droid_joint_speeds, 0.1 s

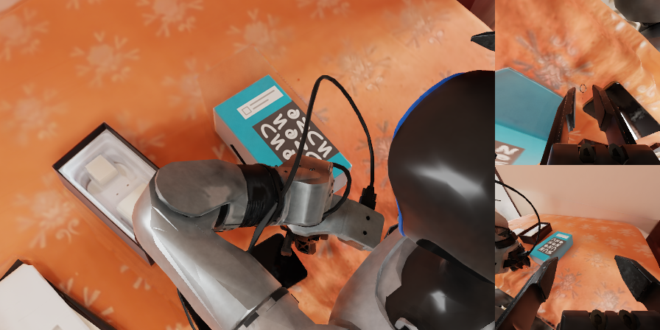R joints 17 -15 -72 -40 23 48 83, 164 -276 174, 88 40 -24, 40 -92 -4, 82. L joints -101 21 -107 -26 -32 44 -41, 162 -16 16, -8 -5 -100, -54 84 0, 21. Camera 6 225 786, 34 -29 -89, -65 -76 0

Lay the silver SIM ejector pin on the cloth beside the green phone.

[0.00, 0.00, 0.00, 0.00, 0.00, 0.00, 0.00, 0.00, 0.00, 0.05, -0.06, 0.09, 0.07, -0.15, -0.05, 0.74]
